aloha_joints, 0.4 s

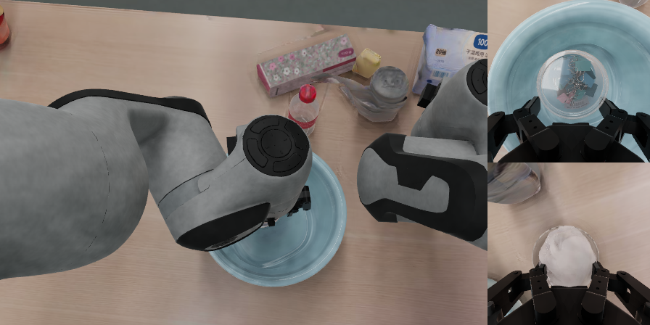R joints 6 2 -9 -156 -1 158 -26, 401 -272 70, -1 -1 -100, -35 -94 2, 55. L joints 7 13 -44 -149 24 156 -113, 329 -32 58, 1 2 -100, 17 -99 -2, 85. Camera 142 -16 883, 31 2 -95, 6 -100 0
[0.115, 0.221, -0.760, -2.596, 0.422, 2.719, -1.981, 1.00, 0.112, 0.041, -0.158, -2.720, -0.018, 2.756, -0.462, 0.65]

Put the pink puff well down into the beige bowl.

[0.098, 0.245, -0.736, -2.589, 0.426, 2.739, -1.972, 1.00, 0.119, 0.041, -0.153, -2.720, 0.022, 2.760, -0.481, 0.19]
